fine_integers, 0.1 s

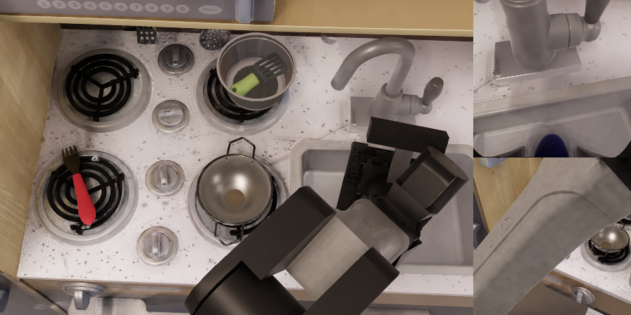R 395 -310 -44, 70 -12 -70, -17 -99 0, 63. Camera 70 -128 798, 41 2 -91, 5 -100 0
39450,-30987,-4403,28314,-2377,11832,6276

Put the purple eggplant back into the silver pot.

39449,-30985,-4409,28315,-2380,11831,6168
